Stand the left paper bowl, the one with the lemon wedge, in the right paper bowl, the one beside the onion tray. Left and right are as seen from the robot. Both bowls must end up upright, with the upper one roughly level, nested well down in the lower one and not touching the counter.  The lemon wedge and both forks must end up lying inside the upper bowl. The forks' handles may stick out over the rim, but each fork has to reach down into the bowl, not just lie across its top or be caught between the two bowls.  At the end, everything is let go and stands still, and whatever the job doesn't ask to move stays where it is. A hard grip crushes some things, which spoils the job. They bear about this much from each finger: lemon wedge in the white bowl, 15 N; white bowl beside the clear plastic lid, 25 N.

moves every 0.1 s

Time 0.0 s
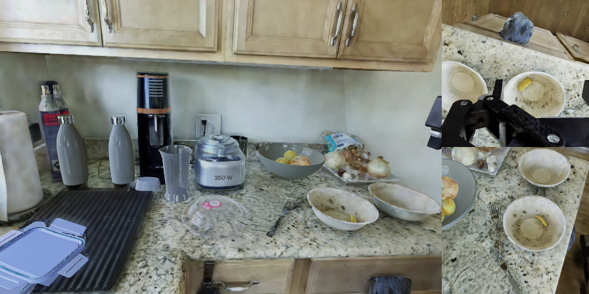C518 R617532366507599509406509467088e669442256

R503511506500504505460
R505523513500508510460
R508534520500513515460
R509541523499516518460
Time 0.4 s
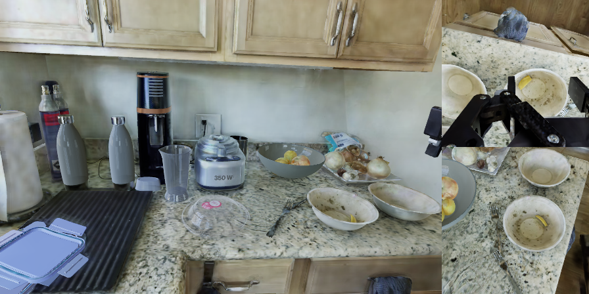C518 R618537368501600510404503472064e669442257

R507534519499513514462
R506534519499512515473
R505535521500512516483
R505528518500510514493
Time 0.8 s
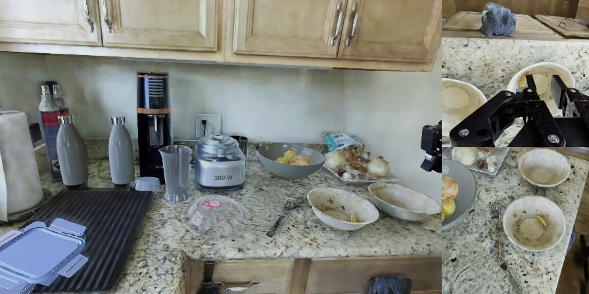C518 R621548375485598510402487488026e669438264

R507532519500511514500
R506534522500512515500
R504529518501510513500
R505533520500511514500
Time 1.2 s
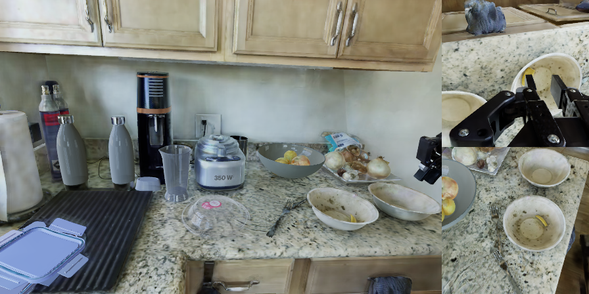C518 R624557380473595513404473500026e669436274

R505536522500512515500
R504530519500510512500
R507533520500510511500
R507534523501511512500
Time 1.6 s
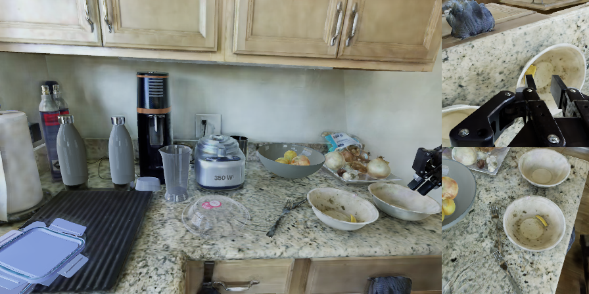C518 R625565383462591515409460510026e671434286

R506535526501512514500
R508536528501512513500
R509535529501512511500
R506533530502512511500
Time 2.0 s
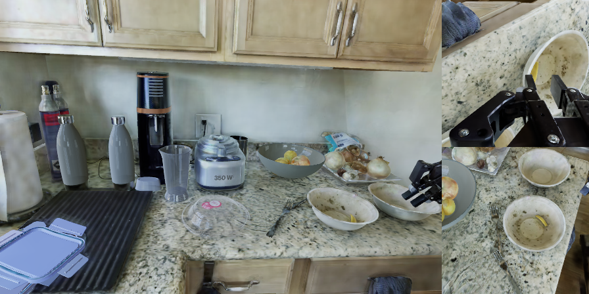C518 R626576388448583522421444524026e667434303

R503530528502510509500
R502528526502508507500
R501525523502506505500
R500520519501504503500
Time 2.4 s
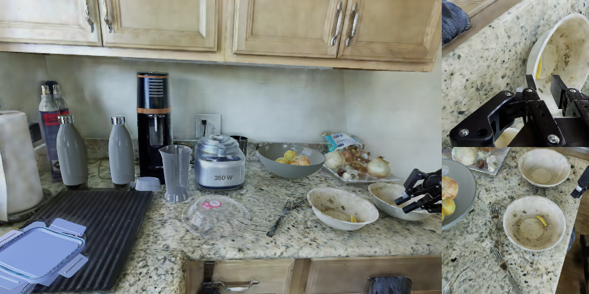C518 R626584392443577527429437531026e654436314

R500516516501503502500
R499513513502503503500
R498511512502503503500
R499510511502503503500
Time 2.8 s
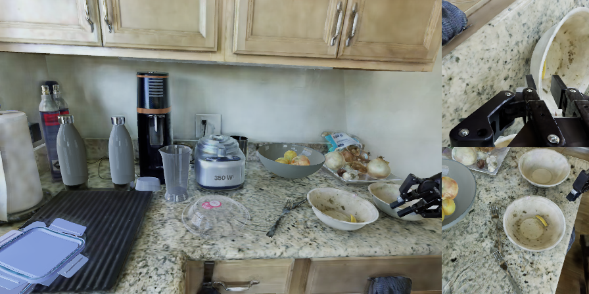C518 R625588394442576529432435534026e647438319

R499509511502503503500
R499509511502503504500
R500506509502502503500e492507512
R501504508502502502500e496505509
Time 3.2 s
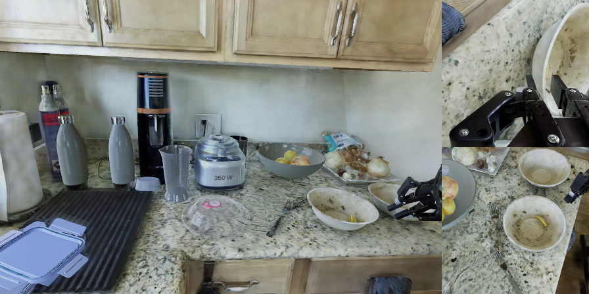C518 R625590395440574530435433535026e643440322

R500501508
R499499507
R498499506
R498499506
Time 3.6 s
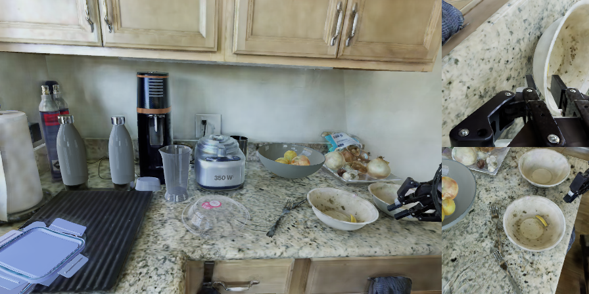C518 R625591396440574531435432536026e643441323

R499499505
R500500503
hold
hold
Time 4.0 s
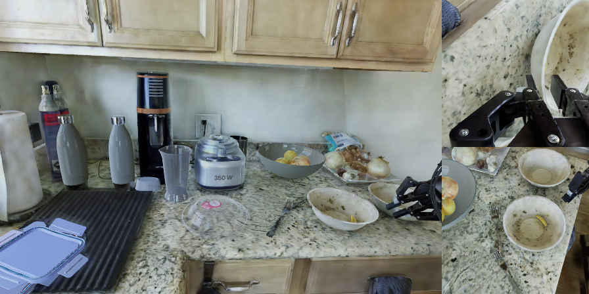C518 R625590397440573532436432535026e643441323

hold
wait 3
R491506506
R483513511
R478522514
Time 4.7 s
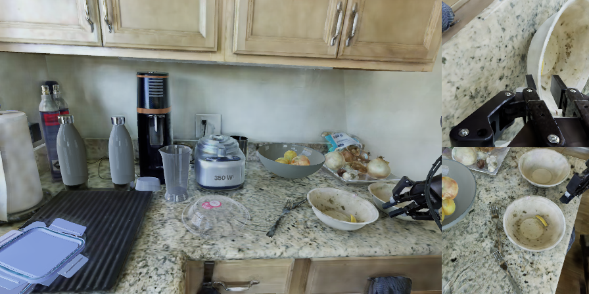C518 R622591399439572533437430535026e640442325

R477530514
R479534513499499498500
R480535513499499497500
R486528510499499497500
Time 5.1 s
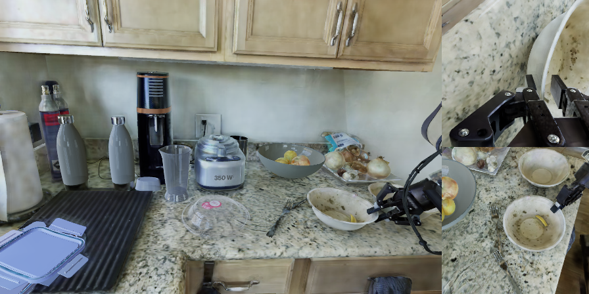C518 R615599402439572533437431535026e631448331

R491520508
R496511505500499499483
R498504503500500499483
R499500501500500500487
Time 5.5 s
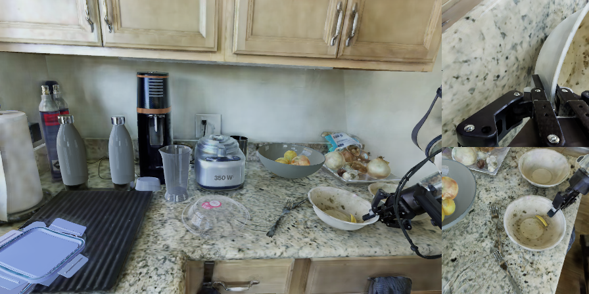C518 R614603404440573532436432535010e626452334

R499498500
R499498500
R500498500
R500498500
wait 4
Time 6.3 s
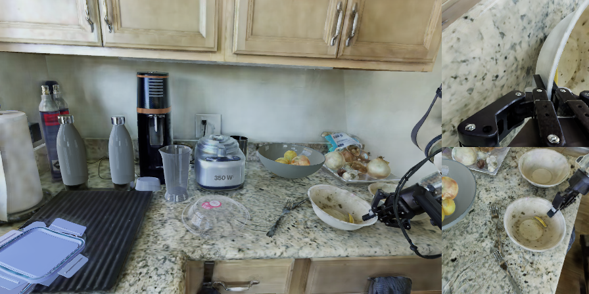C518 R614603404440573532436432534009e626452334

R498494501
R495489502
R493484503
R492479503
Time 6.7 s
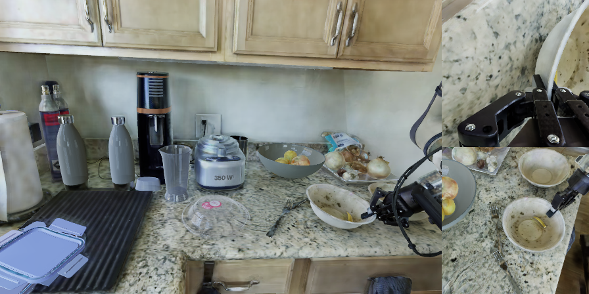C518 R612602405439573533436431534009e626452333

R497473503
R501469501
R509468501
R515469500
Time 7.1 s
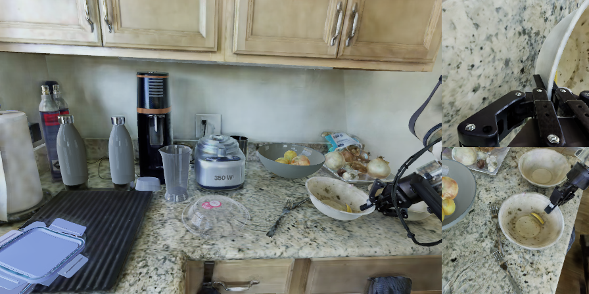C518 R612595407440573533435431533009e630448329

R514477497
R509485495
R505491493
R503495493
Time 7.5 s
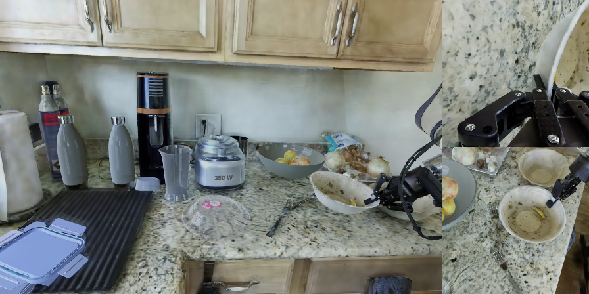C518 R614592407439572533436431534009e633445327

R503496494
R503496495
R502495496
R501496497
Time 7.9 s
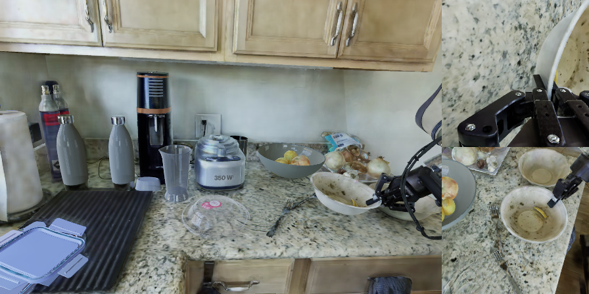C518 R615591406440573532435432534009e634445327

R501497498
hold
hold
hold
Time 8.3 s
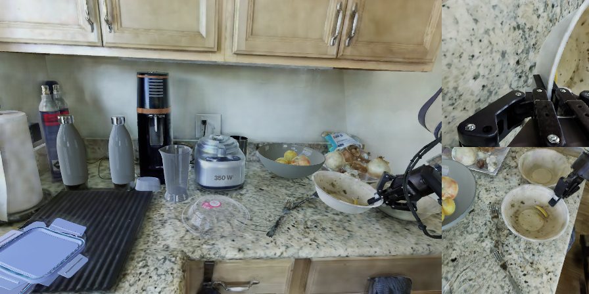C518 R616590406440573532436431535009e636444326

R498502501
R498502501
R499502501
R500502502
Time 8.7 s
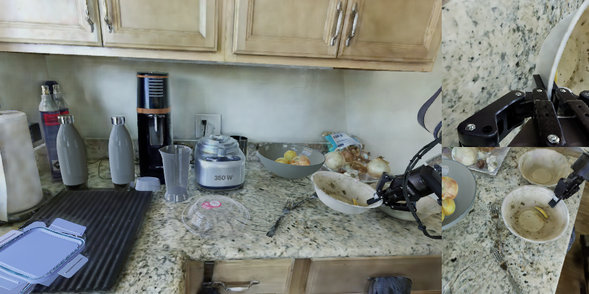C518 R615590405439573532436431535009e636444326

R501501502
R501501502
R501501502
R500501502
R500501502
R513495505500500499500
R525488508499500498500
R536481511
R542474513500501499500
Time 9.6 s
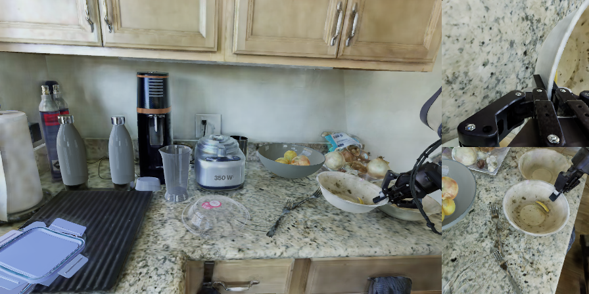C518 R622589408442575530433434535009e638443326

R542470512500501500500
R529475507
R529481506
R532487506499500500500
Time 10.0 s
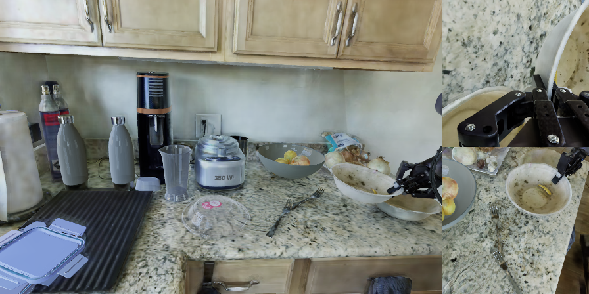C518 R634583411443576531432435535009e645441324

R532492506
R535493508
R537495509499500501500
R534497508
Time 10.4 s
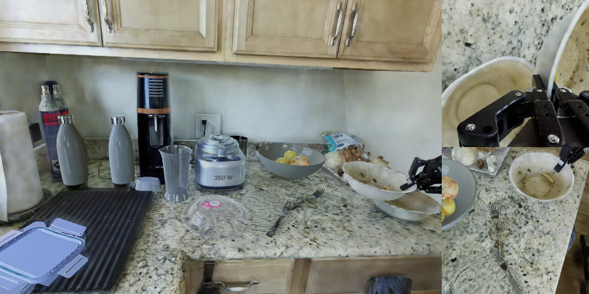C518 R645581414445577532431437536009e648441325

R537500509
R538502510497499501500
R535504510497499500500
R538504511497499500500e498512523
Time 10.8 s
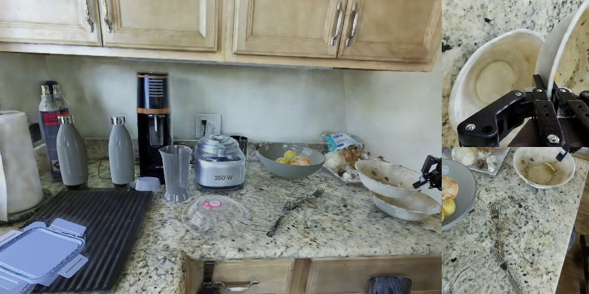C518 R657580417446578532431437536009e649442329

R540504511497499499500e500514524
R534504509497499500500
R531506509497499500500
R528510509497498500500
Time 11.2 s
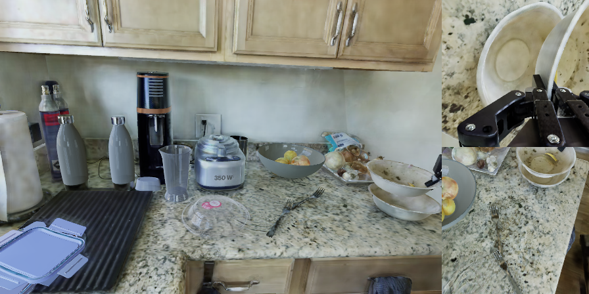C518 R668580420448579532430439537009e650444333

R522517507497498501500
R516524505497498501500
R508522503498497501500
R502523502499497501500
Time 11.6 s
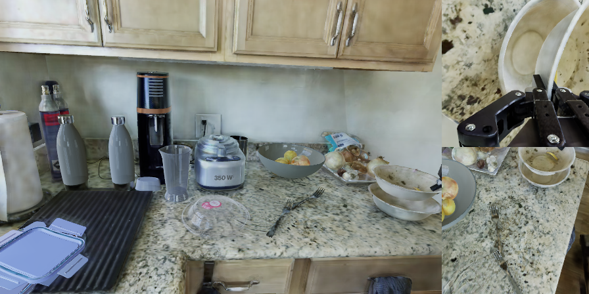C518 R675585421448581529429441539009e649449340

R498521503
R496519504
R496515504
R497512504502499502500
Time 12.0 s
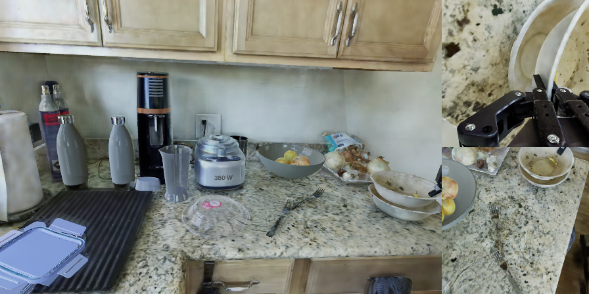C518 R675590421449581527429442539009e648452344

R497511504502499502500
R497510504502499503500
R497511503502499503500
R497511503502499503500
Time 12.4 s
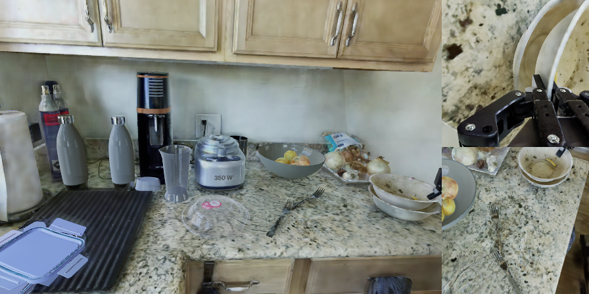C518 R675592421449581527429442539009e647454345

R497509503502499502500
R497506503502499502500
R496503504503499502500
R496502504503499503500
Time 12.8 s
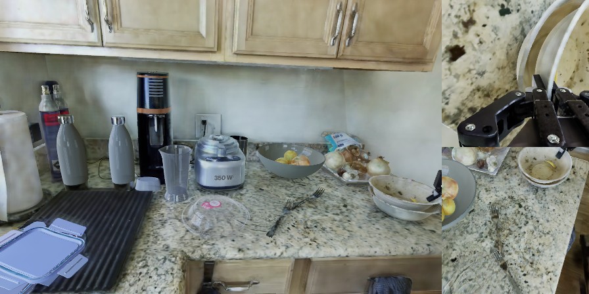C518 R675594421449582527429442539009e647455347

R497501504503499503500
R497501503502499503500
R498502502
R499502502
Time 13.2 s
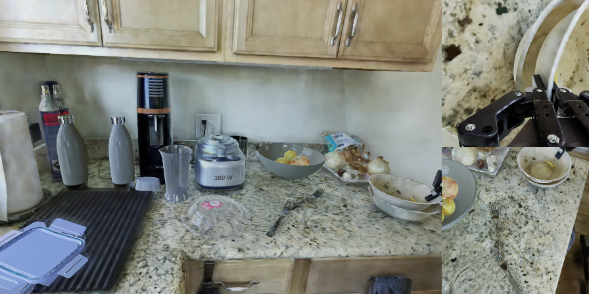C518 R674594421447580528430440538009e647456347

hold
hold
hold
hold
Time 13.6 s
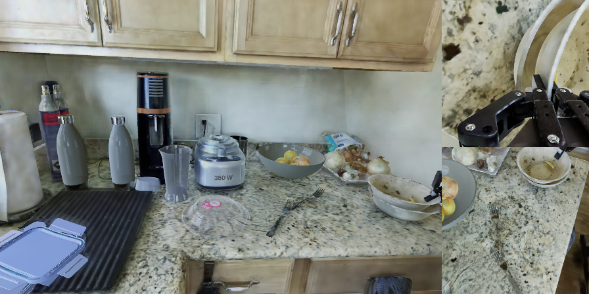C518 R674595422446580528430439537009e647457348

hold
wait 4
R498497500500500500510
R496495501500500500510
R496495501500500500506
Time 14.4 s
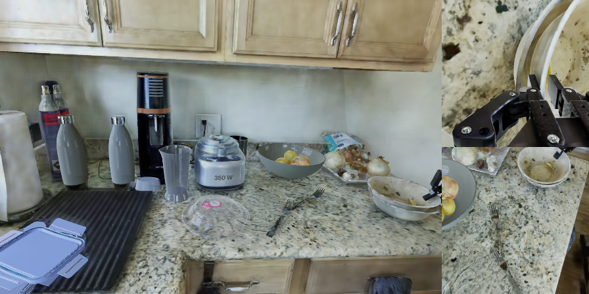C518 R674594422446580528430439537019e647456348

R496495501
R506481495
R515467489
R519456484
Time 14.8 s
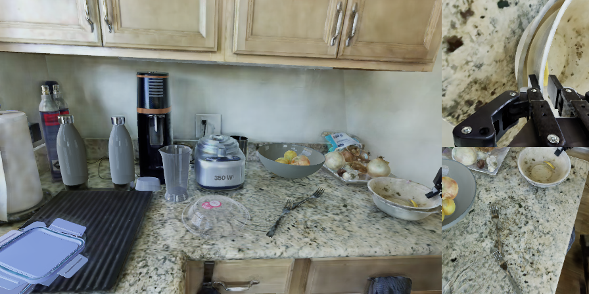C518 R677591422447580528429440537018e648455346

R517451481499501500500
R493460481499502499500
R470472483498502497500
R455485484498502495500
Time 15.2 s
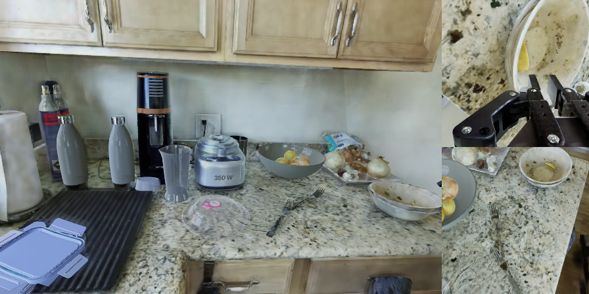C518 R680580420448580530429440537018e650448338

R451493485497502493500
R454497485497502493508
R459498485497502493508
R460500486498502493505
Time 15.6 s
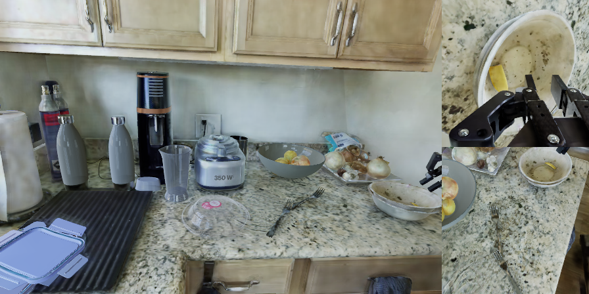C518 R664580418454584529425446539026e647442329

R459501487498503493500
R456503488498503492500
R453504489499503492500
R457504491499503493500e499494485
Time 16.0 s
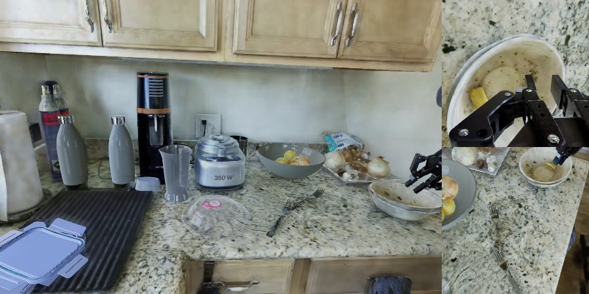C518 R652581417460587528423452541026e646441324

R457504491500504492500
R459504492500504492500
R462503493500504493500
R460503492500504493500
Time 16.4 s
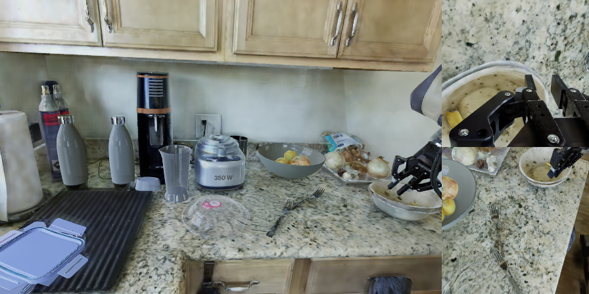C518 R637583415467590527420458543026e642441322

R459504493500504492500
R463505493500504492500
R462507493499504491500
R462510494499503490500
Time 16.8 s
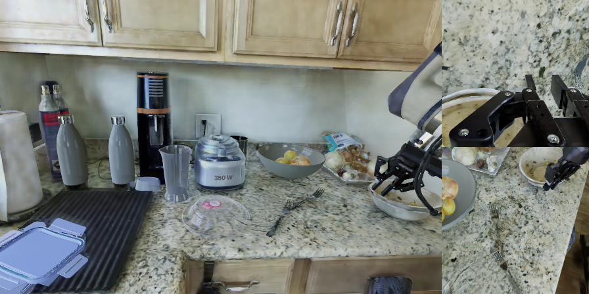C518 R625583414471592528419461545026e638441320

R465510496499503490500
R463511499500503489500
R462510501500503489500
R464510502501502489500
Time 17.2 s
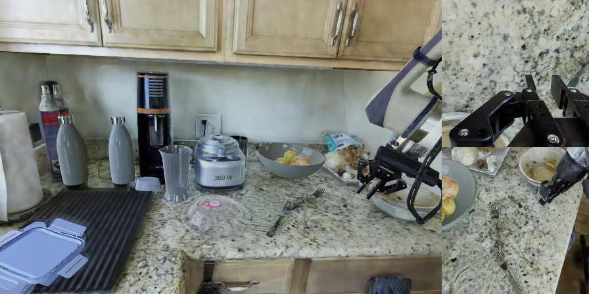C518 R610585411478594526418468547026e630443319

R462510502501502489500
R461510503501503489500
R465509504502503490500
R463509505502503490500e460519487
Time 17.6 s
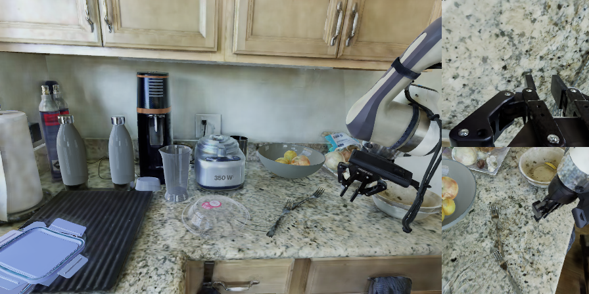C518 R597588409486596525416475549026e620447316

R462509505502503489500
R464508506501503490500
R461509504501502490500
R459509504501502490500
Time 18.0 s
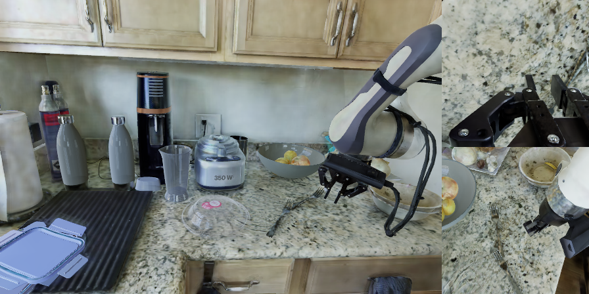C518 R585590409493597524416481551026e610452311

R462509505501502490500
R460509505501502490500
R459509505501502489500
R462508505501502490500
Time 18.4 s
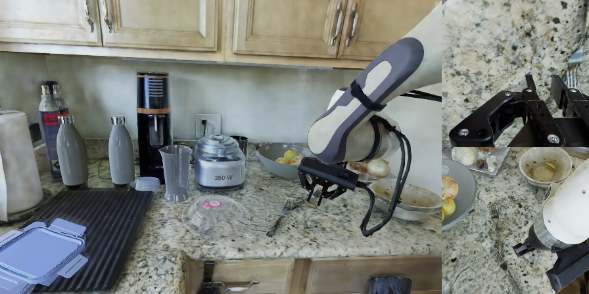C518 R574592408499597523416487552026e602458306

R461508505501502490500e469533486
R464508505502502490500
R467507506502502490500
R473505506502502491500
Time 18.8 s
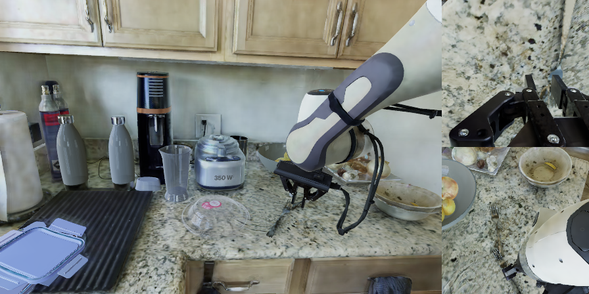C518 R562594407506597522416493554026e595465303

R478504506502501492500
R482503505502501493500
R486502504501501494500
R488502504501501495500
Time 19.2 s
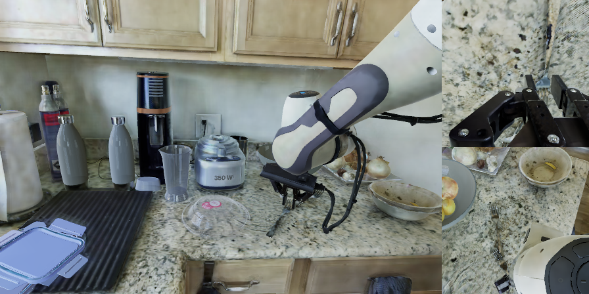C518 R555595407510597522416496555026e590471302

R490501503501501495500
R491501503502500495500
R491501503502500495500
R492501502502500495500
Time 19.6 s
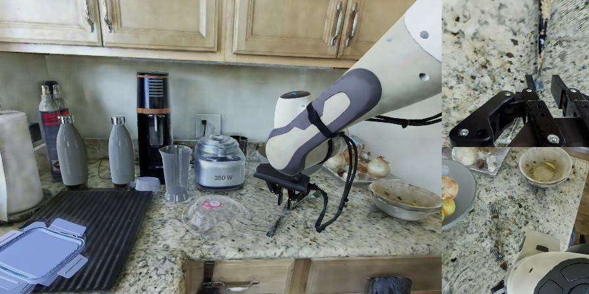C518 R551595407512597522416498555026e589473301

R494501502501501496500
R497500502501501496500
R499500502501500496500
R501499502502500497500
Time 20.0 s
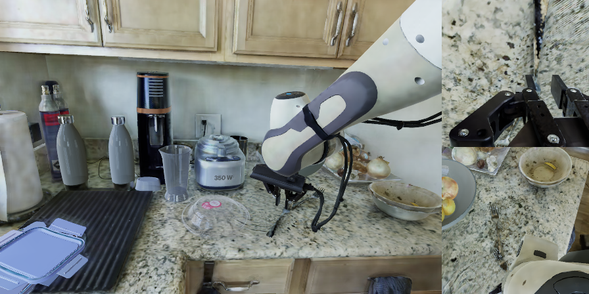C518 R550596407513597522417499555026e588474301

R501499502502500497500
R501499502502500497500
hold
hold
